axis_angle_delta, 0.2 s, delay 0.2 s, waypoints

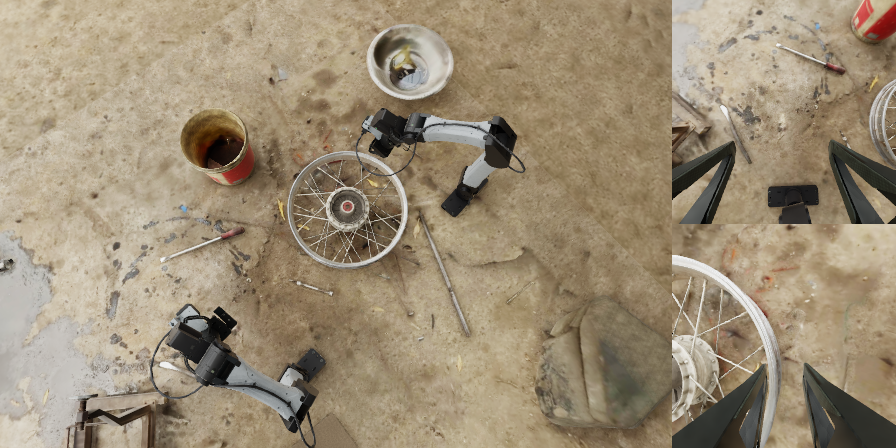R 340 -304 129, 42 16 -89, 19 -98 -8, 40. L 274 478 311, 49 -2 -87, -1 -100 2, 98. Camera 9 249 1465, 17 -18 -97, -73 -68 0

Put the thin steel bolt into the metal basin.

right position: -2.7 9.3 1.3; rotation: 0.26 -0.96 0.02 4.6; gripper: 4.0
left position: 0.0 0.0 0.0
